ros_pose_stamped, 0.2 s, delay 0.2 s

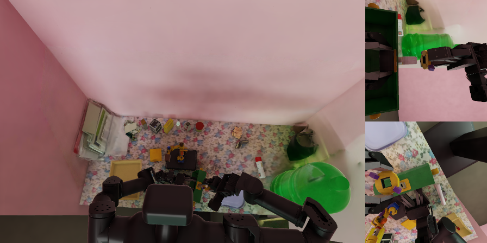R 216 -173 220, 7 43 -90, 49 77 41, 45. L 223 -118 135, -20 -98 5, -98 20 0, 40. Camera 65 -43 1399, 40 2 -92, 6 -100 1
right_pose: {position: {x: 0.2161, y: -0.1735, z: 0.2202}, orientation: {x: -0.255, y: -0.940, z: -0.225, w: 0.024}}
right_gripper: {position: 0.0454}
left_pose: {position: {x: 0.2231, y: -0.1182, z: 0.1351}, orientation: {x: 0.434, y: -0.537, z: 0.458, w: 0.560}}
left_gripper: {position: 0.0401}

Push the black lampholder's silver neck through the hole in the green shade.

right_pose: {position: {x: 0.2182, y: -0.1598, z: 0.2176}, orientation: {x: -0.229, y: -0.947, z: -0.225, w: 0.017}}
right_gripper: {position: 0.0004}
left_pose: {position: {x: 0.2239, y: -0.1173, z: 0.1366}, orientation: {x: 0.433, y: -0.536, z: 0.459, w: 0.560}}
left_gripper: {position: 0.0000}
